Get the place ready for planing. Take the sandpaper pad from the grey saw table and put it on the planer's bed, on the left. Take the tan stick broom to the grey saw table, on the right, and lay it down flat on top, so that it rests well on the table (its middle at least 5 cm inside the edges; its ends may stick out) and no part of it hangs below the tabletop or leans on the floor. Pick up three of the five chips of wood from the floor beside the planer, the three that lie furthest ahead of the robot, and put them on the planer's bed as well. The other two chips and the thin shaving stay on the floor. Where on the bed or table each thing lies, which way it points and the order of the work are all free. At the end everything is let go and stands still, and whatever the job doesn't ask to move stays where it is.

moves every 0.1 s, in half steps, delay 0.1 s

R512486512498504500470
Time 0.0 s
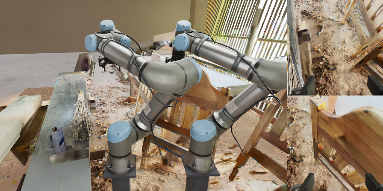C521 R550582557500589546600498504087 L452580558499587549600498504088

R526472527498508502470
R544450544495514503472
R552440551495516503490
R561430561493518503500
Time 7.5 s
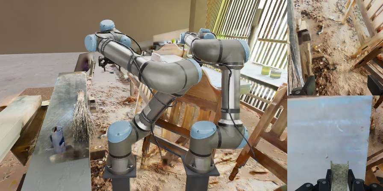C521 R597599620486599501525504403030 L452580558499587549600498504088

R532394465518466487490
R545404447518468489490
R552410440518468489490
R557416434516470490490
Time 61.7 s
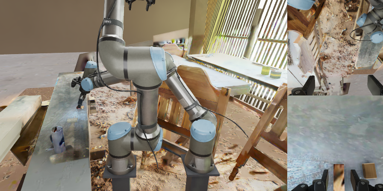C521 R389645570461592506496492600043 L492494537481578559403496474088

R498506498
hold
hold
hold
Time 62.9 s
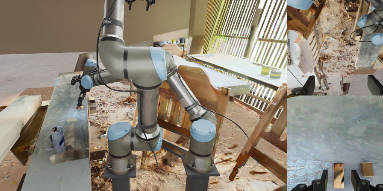C521 R391640570461592506496492600044 L492494537481578559403496474088

R539438508
R525464506
R512482504
R502496500
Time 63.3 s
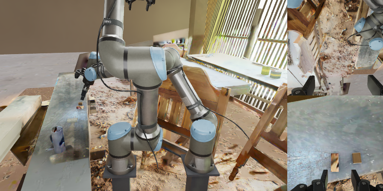C521 R396631571461592506496492600044 L492494537481578559403496474088

hold
hold
hold
hold
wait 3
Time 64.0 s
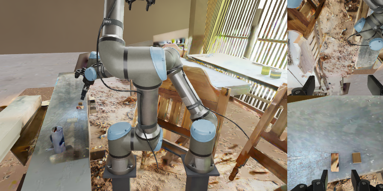C521 R396630571461592506496492600044 L492494537481578559403496474088

hold
R504504503498502500500
R511510508496508499500
R521518518494518499500
R532526526492528497500
R545532536492538497500
R554540541490546496500
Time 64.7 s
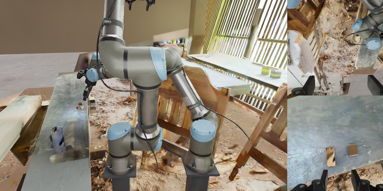C521 R401634574463593507508496600044 L492494537481578559403496474088

R566548545488554498500
R573550548486560498500
R581554550486564498500
R585554550488566498500
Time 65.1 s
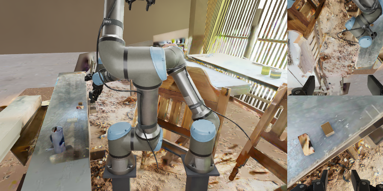C521 R413642582468594512542503591044 L492494537481578559403496474088

R592556547488568500500
R596558544488572500500
R599556540488572500500
R597554536490570500500
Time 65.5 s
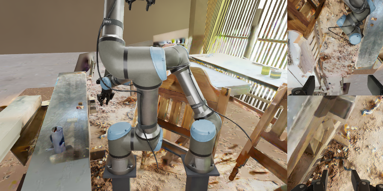C521 R430653590475595517576509564044 L492494537481578559403496474088

R596550534490566500500
R591548529492562501500
R585542524494558501500
R578538519496552501500
